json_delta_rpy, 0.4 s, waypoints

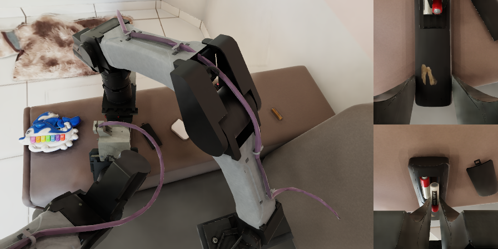R 317 8 39, -11 1 -99, -22 -98 2, 9. L 222 34 19, 72 -16 -67, -22 -98 1, 46. Camera 55 1 586, 38 -26 -89, -29 -95 16

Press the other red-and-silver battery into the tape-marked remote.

{"right": {"position": {"x": 0.0, "y": -0.1, "z": -4.8}, "rotation": {"roll": 0.4, "pitch": -0.1, "yaw": 0.5}, "grip": 0.00}, "left": {"position": {"x": -1.2, "y": -0.5, "z": -1.9}, "rotation": {"roll": -0.1, "pitch": 0.2, "yaw": -0.4}, "grip": 0.00}}
